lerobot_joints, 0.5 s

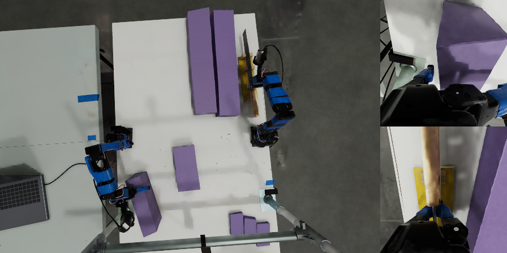R joints 86 18 -1 69 91, 240 -281 38, 6 1 -100, -9 100 0, 2. L joints 76 1 12 53 100, -249 255 76, -39 -10 -92, 32 -95 -3, 94. Camera 5 4 717, 7 0 -100, -1 -100 0
{"right_j1.pos": 86.0, "right_j2.pos": 18.2, "right_j3.pos": -0.6, "right_j4.pos": 68.8, "right_j5.pos": 91.5, "right_grip.pos": 2, "left_j1.pos": 76.5, "left_j2.pos": 1.5, "left_j3.pos": 12.5, "left_j4.pos": 52.8, "left_j5.pos": 99.6, "left_grip.pos": 85}

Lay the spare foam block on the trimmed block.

{"right_j1.pos": 86.0, "right_j2.pos": 18.6, "right_j3.pos": 0.0, "right_j4.pos": 68.5, "right_j5.pos": 91.7, "right_grip.pos": 0, "left_j1.pos": 73.3, "left_j2.pos": 1.7, "left_j3.pos": 13.6, "left_j4.pos": 52.3, "left_j5.pos": 97.0, "left_grip.pos": 35}
